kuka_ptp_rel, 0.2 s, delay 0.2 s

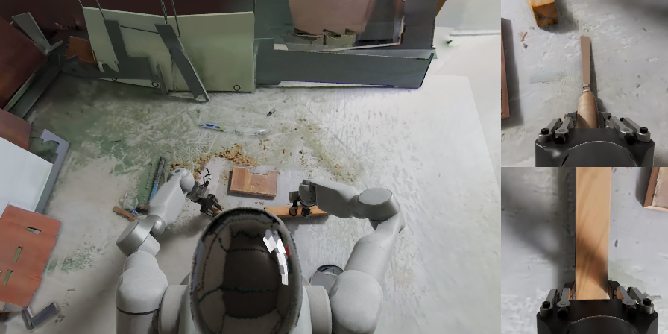R joints 5 62 -94 61 23 -24 -33, 457 -237 32, 4 -4 -100, 99 14 3, 44. L joints 27 -69 16 -37 25 -21 65, 426 142 19, -16 -46 -88, -95 31 0, 32. Camera -11 1 1506, 42 1 -91, 5 -100 2

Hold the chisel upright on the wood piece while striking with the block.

R: PTP_REL {A1 0.04, A2 0.12, A3 -0.03, A4 0.16, A5 -0.02, A6 -0.63, A7 0.00}
R: GRIP(77.4)
L: PTP_REL {A1 -0.04, A2 -0.06, A3 -0.12, A4 0.31, A5 -0.21, A6 -0.48, A7 -0.07}
L: GRIP(65.8)
